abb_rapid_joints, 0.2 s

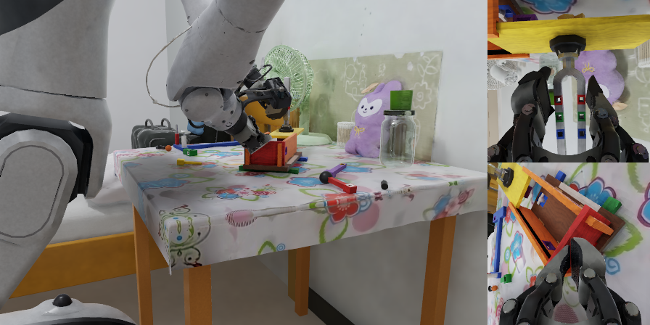R joints -17 -54 -38 -109 48 16 -55, 377 -46 73, 76 41 -50, 3 -79 -62, 0. L joints -21 -68 68 -82 155 4 -14, 549 159 125, 52 -46 -72, 68 73 3, 38. Camera -22 -813 207, 41 89 -20, 91 -42 0
T_ROB_R: MoveAbsJ [-17.2,-53.6,-37.9,-108.9,47.8,15.7,-55.0], vmax, fine, tool0;
T_ROB_R: g_MoveTo 0.0;
T_ROB_L: MoveAbsJ [-20.7,-67.9,68.5,-82.1,154.7,4.3,-14.4], vmax, fine, tool0;
T_ROB_L: g_MoveTo 38.0;

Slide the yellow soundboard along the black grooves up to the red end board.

T_ROB_R: MoveAbsJ [-17.4,-53.8,-37.8,-108.9,48.0,15.6,-55.0], vmax, fine, tool0;
T_ROB_L: MoveAbsJ [-21.6,-68.5,67.8,-86.2,154.0,1.1,-14.8], vmax, fine, tool0;
T_ROB_L: g_MoveTo 27.6;
